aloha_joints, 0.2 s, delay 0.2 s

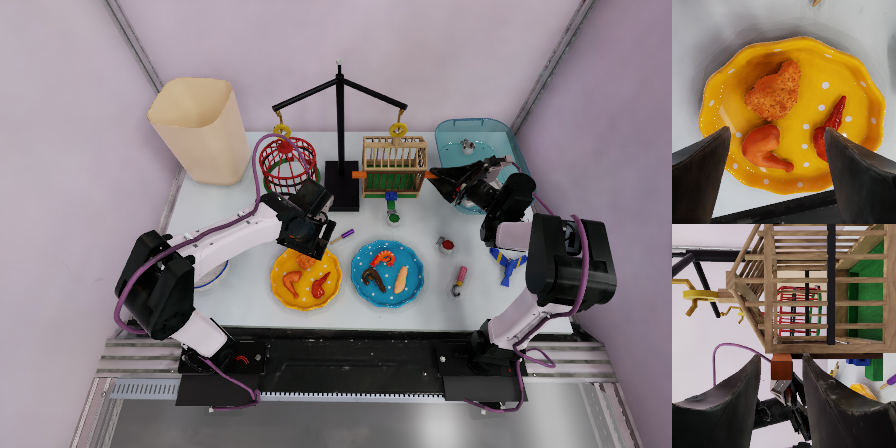R joints -10 99 39 60 -51 88, 405 -216 206, 75 66 1, 2 -1 -100, 29. L joints -39 93 65 -44 -7 -15, 255 111 91, 33 -12 -94, -40 -92 -2, 68. Camera -123 9 849, 51 3 -86, 1 -100 -3
[-0.688, 1.621, 1.128, -0.761, -0.116, -0.269, 0.79, -0.170, 1.736, 0.673, 1.051, -0.885, 1.531, 0.34]

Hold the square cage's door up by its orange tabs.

[-0.647, 1.626, 1.098, -0.799, -0.064, -0.211, 0.80, -0.170, 1.736, 0.673, 1.050, -0.885, 1.531, 0.34]
